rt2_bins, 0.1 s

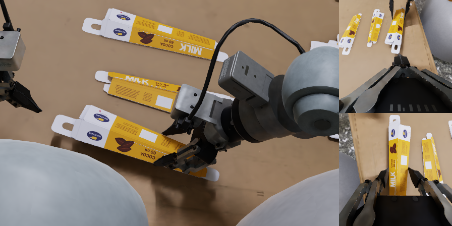R 367 79 46, 9 50 -86, 98 -19 0, 52. L 379 272 85, -4 -66 -75, -100 5 0, 0. Camera -50 191 844, 51 -12 -85, 7 -98 18

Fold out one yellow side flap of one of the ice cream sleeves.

0 127 123 122 128 128 135 130 128 128 128 128 128 128 255
